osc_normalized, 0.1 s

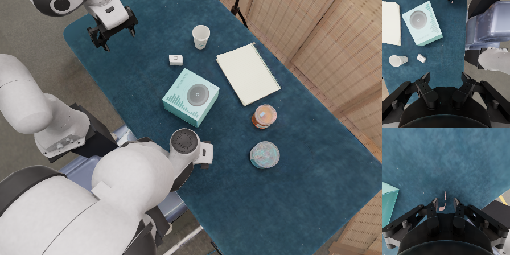R 303 -139 28, 0 0 -100, -65 -76 0, 42. L 328 258 300, 1 -1 -100, -100 -1 -1, 85. Camera 234 -263 968, 16 22 -96, 81 -58 0

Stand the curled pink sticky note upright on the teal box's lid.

[0.000, 0.000, 0.000, 0.000, 0.000, 0.000, 0.95, 0.000, 0.000, 0.000, 0.000, 0.000, 0.000, -1.00]
